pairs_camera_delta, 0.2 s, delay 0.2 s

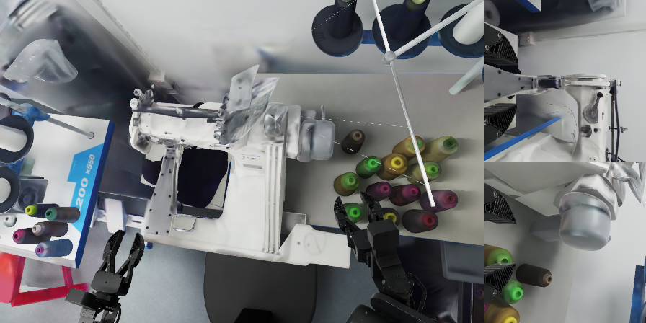R 271 95 767, -8 -63 77, 96 -26 -11, 50. L -322 212 880, 20 -86 47, 97 11 -22, 48. Camera 1051, -17 -20 -97

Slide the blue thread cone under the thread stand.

R: position x=+23 y=+45 z=+33 rotation rx=-5.8 ry=+2.3 rz=+3.5 grip=-15 | L: position x=-83 y=+46 z=+55 rotation rx=-6.2 ry=-2.0 rz=-3.3 grip=-10
